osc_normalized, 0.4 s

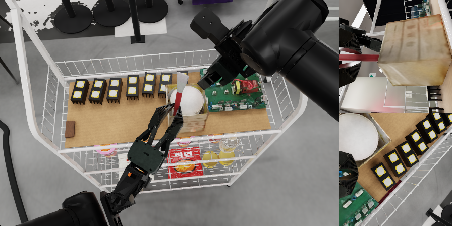R 628 -70 123, 27 27 -92, 71 -70 1, 0. L 531 20 159, 81 -57 13, 57 82 5, 12. Camera 235 62 775, 42 -4 -91, -9 -100 0

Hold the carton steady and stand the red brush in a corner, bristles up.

[0.000, 0.000, 0.000, 0.000, 0.000, 0.000, 1.00, 0.000, 0.006, -0.051, 0.011, 0.001, -0.001, 0.00]
